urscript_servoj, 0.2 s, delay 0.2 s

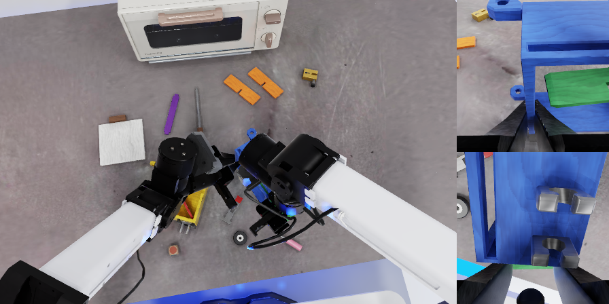R joints 38 103 86 -76 3 9, 257 -120 103, -6 -10 -99, 48 -87 6, 37. L joints -33 114 63 17 29 19, 382 -42 73, 35 -80 -50, -92 -39 -2, 6. Camera 153 10 764, 34 -4 -94, -14 -99 0
servoj([0.6561, 1.8029, 1.4958, -1.3338, 0.0580, 0.1546]) # right
rq_move(147) # right
servoj([-0.5702, 1.9911, 1.0983, 0.2974, 0.5081, 0.3301]) # left
rq_move(237) # left

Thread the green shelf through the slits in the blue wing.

servoj([0.6550, 1.8219, 1.5284, -1.2744, 0.0773, 0.1928]) # right
rq_move(183) # right
servoj([-0.5782, 1.9900, 1.0959, 0.2927, 0.5519, 0.3436]) # left
rq_move(255) # left
